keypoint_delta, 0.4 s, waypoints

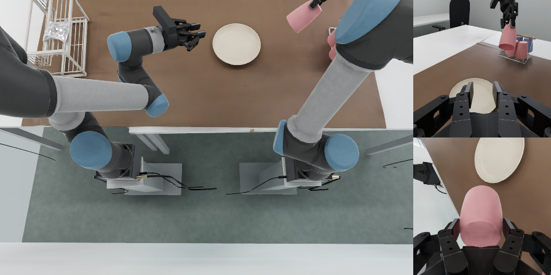R 391 701 687, -54 74 -40, 49 66 57, 60. L -31 682 565, 78 37 50, 55 -3 -83, 29. Camera 973, 0 97 26, 100 0 0

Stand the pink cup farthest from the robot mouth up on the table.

R375565475493379474410349409 L597561518518412495525408499
